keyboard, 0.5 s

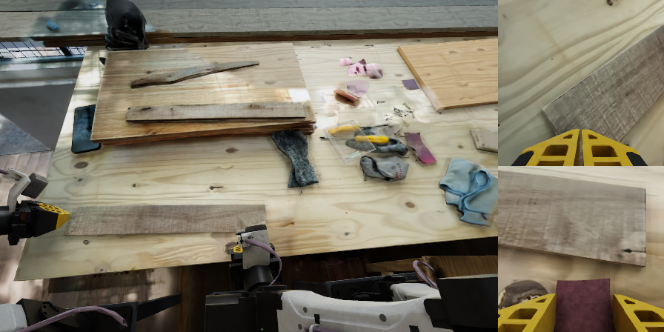R 26 564 63, -11 72 68, 99 0 16, 37. L -408 542 128, 63 73 27, 74 -47 -48, 0. Camera 577, 4 90 44, 100 -4 0

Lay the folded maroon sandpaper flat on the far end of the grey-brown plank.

R> a5 r40 w1 q2 x5 L> f6 s1 k1 l1
